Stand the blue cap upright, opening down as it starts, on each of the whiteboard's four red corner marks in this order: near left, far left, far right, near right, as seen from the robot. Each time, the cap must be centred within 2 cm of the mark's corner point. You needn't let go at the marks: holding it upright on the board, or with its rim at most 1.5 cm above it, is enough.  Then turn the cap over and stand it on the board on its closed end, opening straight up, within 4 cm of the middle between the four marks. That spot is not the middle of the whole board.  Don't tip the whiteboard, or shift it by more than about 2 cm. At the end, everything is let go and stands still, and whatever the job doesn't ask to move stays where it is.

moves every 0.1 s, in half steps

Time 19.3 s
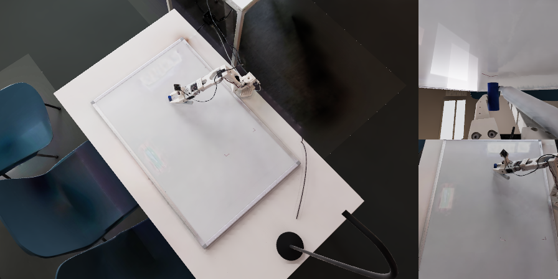C575 R454821387419556485518500402015

R493506519
R497504511
R499502511
R499502511
R498500509
R498500509
R500502508
R500502508
R499502511
R499500511
R500500508
R498500509
R499502511
R500502508
R498500509
R499502511
R498500509
R509490516500504500490
R519478524502506499490
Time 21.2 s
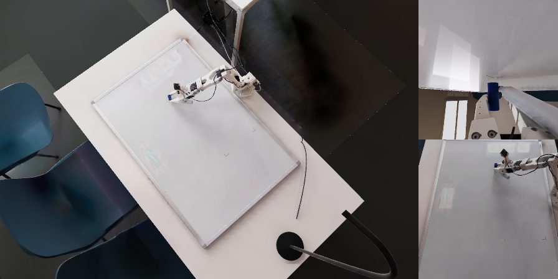C575 R455821388419557486516500401015

R548476547502512499490
R571478566500518500490
R583484577501524502490
R588486580501528504490
R592496581501532502490
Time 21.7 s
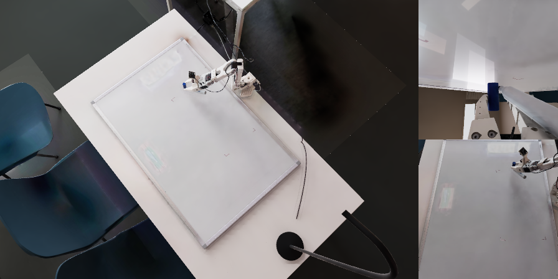C575 R473819402420559499501500400015

R592502581503536503490
R589510578503540503490
R584512573503542503490
R557512549502530501490
R531510529502518501490
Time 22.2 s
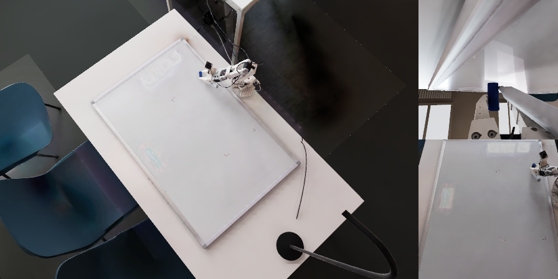C575 R493821420422558524470499405015

R519508516502510501490
R515508510502506499490
R508506506
R507506504
R507506502
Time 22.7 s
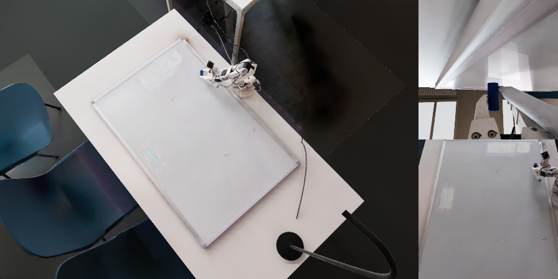C575 R495821421422556527467499406015

R507504504
R507504504
R507504502
R505504503
R505504505
R507504504
R507504502
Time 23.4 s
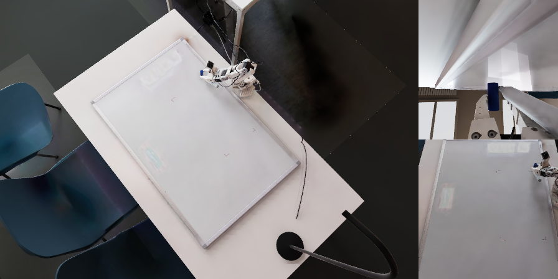C575 R495821421422556527467499406015

R507504502
R507504504
R507504504
R499496490500494492490
R493490475498484486490
R483482451496470476490
R477480431495458464490
R482482418497450457490
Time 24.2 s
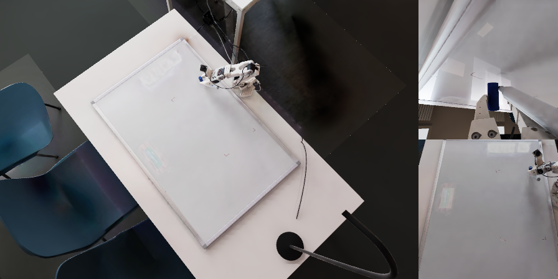C575 R493820410436577508488500401015

R490490409499448451490
R502500408504446445490
R509504411508446446490
R520508412515446446490
R527512414519446447490
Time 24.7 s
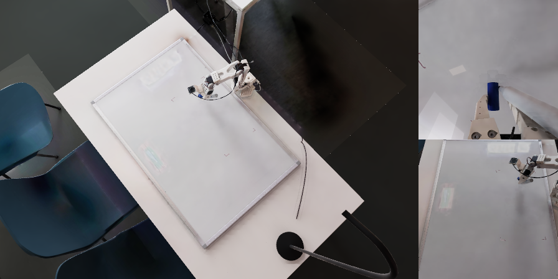C575 R495820386482598494534501406015

R536516418524448450490
R543518422528448451490
R546518432530450457490
R546518440531452463490
R535516462522466475490
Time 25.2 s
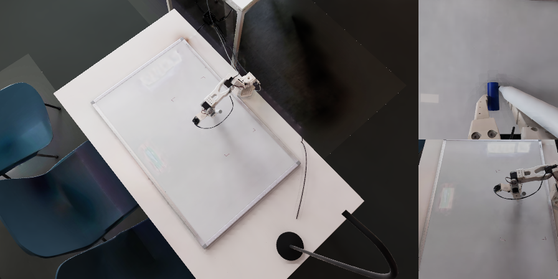C575 R506823368518596519570501428015

R521516480513480486490
R508514492506490492490
R503516497
R502512501501498498514
R502512501501498498511
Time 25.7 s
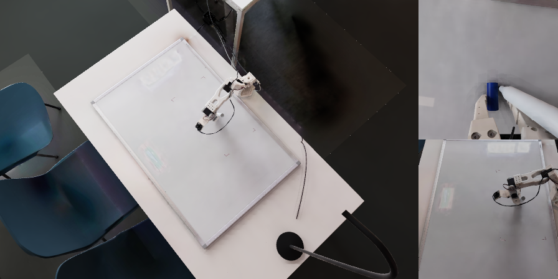C575 R508825366521595524574501433020

R503508497495496503514
R507502494488494509507
R505496497473494524500
R499494498458496536500
R498492499449498543500
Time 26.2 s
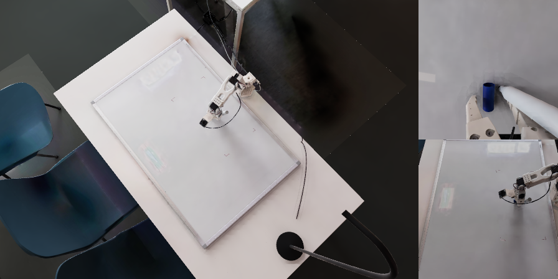C575 R508827365500600502575501434029

R498492499446500546500
R500492500446500546500
R500492500446500546500
R500494500449500543500
R500496500453500542500
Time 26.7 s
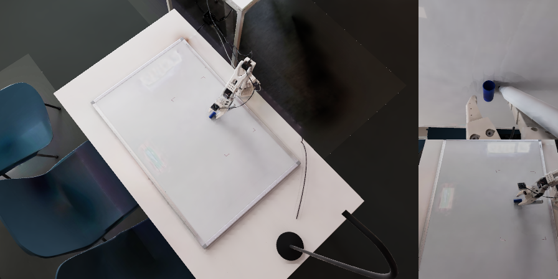C575 R508825364461581456575500434029

R501498502468500527500
R503500503483500515500
R501500502492500508500
R501502504
hold
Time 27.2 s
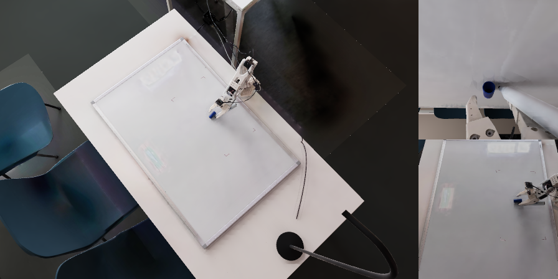C575 R508824364453570446575500434029

hold
hold
hold
hold
hold
hold
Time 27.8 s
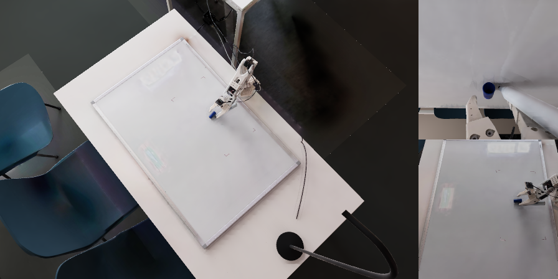C575 R508825364453570446575500434029

R495508505500504500500
R491514506500506500500
R497518511503506497493
R497514511503504497493
R498510507503502497473
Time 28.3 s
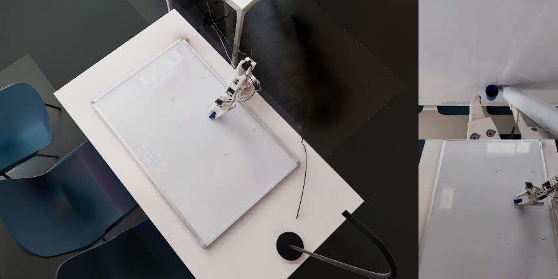C575 R506826365450568446574500433019

R499508504503502497476
R501504504503502497486
R499504504501502498486
R499502502502502499486
R499490502507494504490
R496478501511486510490
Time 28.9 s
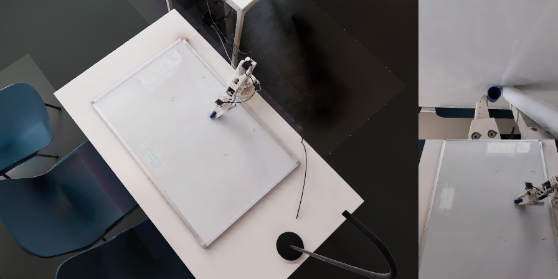C575 R507826365452570447576503435015

R494476500526466526490
R491476496536448540490
R491482496543440546490
R491484496549434551490
R493486496551434551490
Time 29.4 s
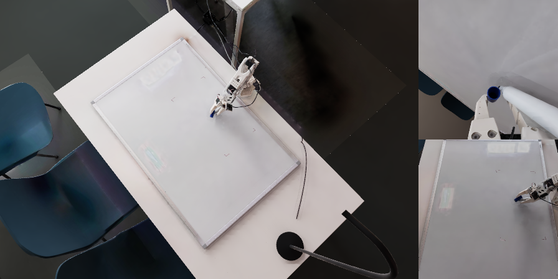C575 R506821364451571449584554494015

R495488495551434551490
R495490495552434548490
R495490495552436548490
R495490495552436548490
R494490493552434548490
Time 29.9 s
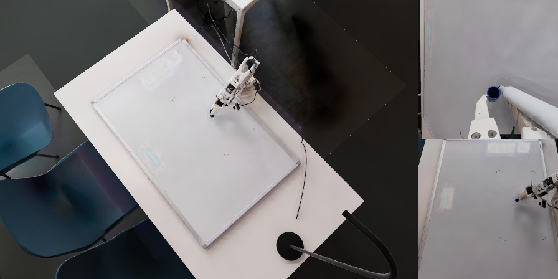C575 R506820363450573454531565569015

R497494495552434548490
R499502496554432546490
R499506498555432543490
R502508499555432541490
R500506500550436538490
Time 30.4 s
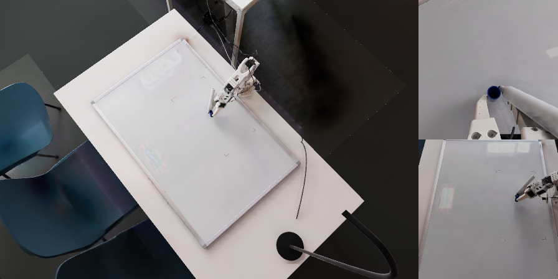C575 R507821362448573456454519587015

R500508500547442535490
R498508501531462523490
R496506501518480512490
R496510501508492506490
R496514501
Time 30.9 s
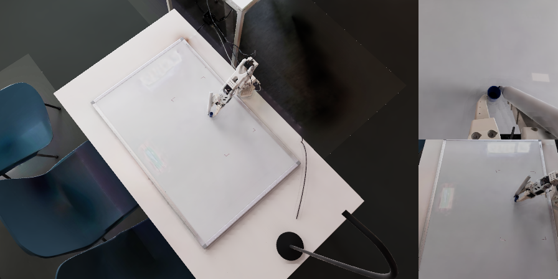C575 R507822361447573456431494573015

R499516502
R499516504
R501512504
R501508504
R501506504
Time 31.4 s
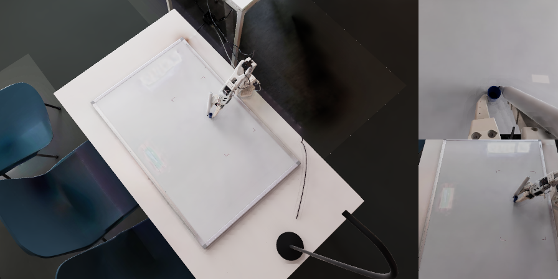C575 R506824361447572456432494573015

R501506504
R502506506
R501506504
R501506504
R501506504
R501506504
R501506504
R501506504
R501506504
R501506504
R501506504503500497514
R501506504505500495508
R498504507505502497516
R494502508503504497510
R492494510501506498517
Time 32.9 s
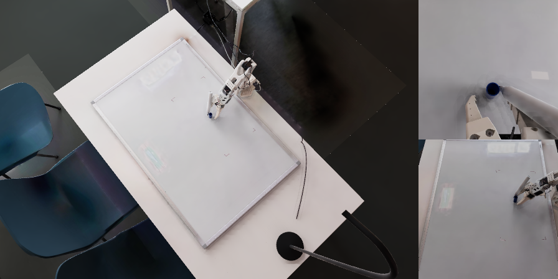C575 R507825363448575459433494574033

R492482508500506500512
R490458503501504498515
R492440500505502495510
R491430498507502494511
R493432498508500492507
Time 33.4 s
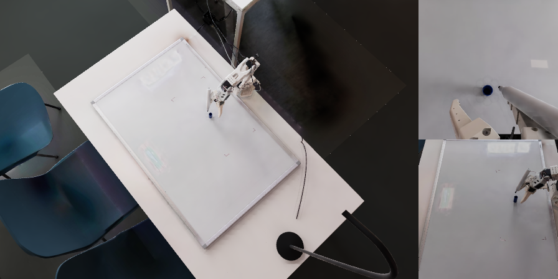C575 R506814364454582465434495575053

R493448498507500494500
R494468500505500495500
R496486501
R496496501
hold
